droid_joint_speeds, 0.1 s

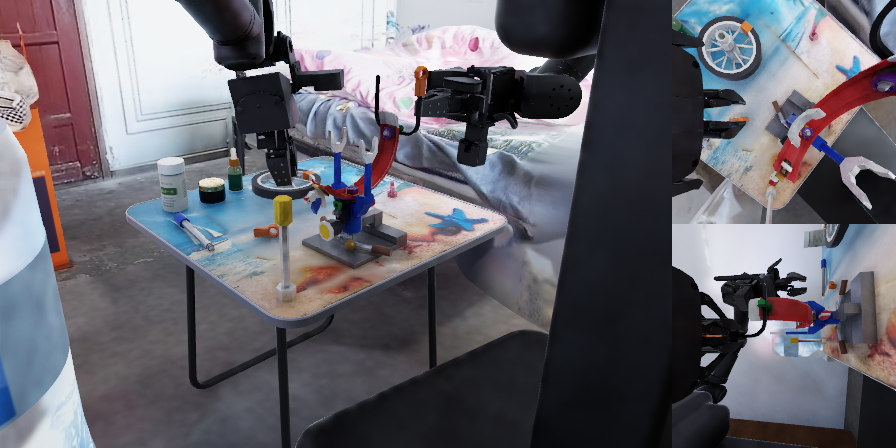R joints -43 -60 106 -90 123 53 -40, 295 -109 237, 1 100 2, -100 1 0, 5. L joints -73 21 -110 -68 3 -5 -62, 462 57 115, -13 -11 -98, -62 79 -1, 26. Camera -349 657 461, 69 -61 -40, -66 -75 0

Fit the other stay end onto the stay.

[0.00, 0.00, 0.00, 0.00, 0.00, 0.00, 0.00, 1.00, 0.05, -0.03, -0.02, 0.09, -0.05, 0.03, 0.07, 0.75]
